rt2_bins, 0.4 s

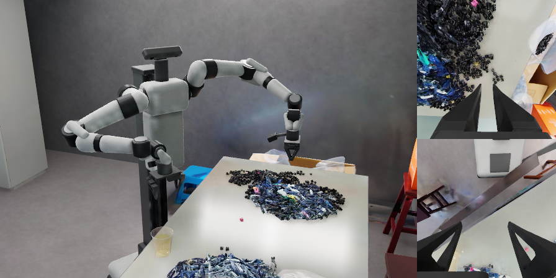R 346 -176 81, -3 4 -100, 4 100 4, 89. L 401 442 95, 1 2 -100, -65 76 1, 22. Base. Camera 1568 -859 806, -76 55 -34, 58 81 0

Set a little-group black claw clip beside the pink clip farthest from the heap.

0 128 128 128 128 128 128 4 116 141 83 124 132 120 193 128 128 128
